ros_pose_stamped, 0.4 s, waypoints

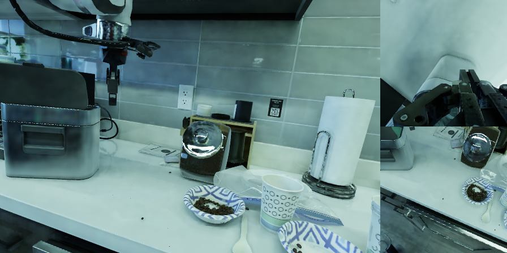R 656 252 243, 12 15 -98, -60 -78 -19, 7. Camera 258 -278 300, 84 51 -18, 54 -84 10
pose: {position: {x: 0.6560, y: 0.2518, z: 0.2429}, orientation: {x: -0.943, y: 0.319, z: -0.033, w: 0.090}}
gripper: {position: 0.0074}

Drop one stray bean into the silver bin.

pose: {position: {x: 0.5938, y: 0.3307, z: 0.2629}, orientation: {x: -0.996, y: 0.005, z: -0.084, w: 0.032}}
gripper: {position: 0.0000}
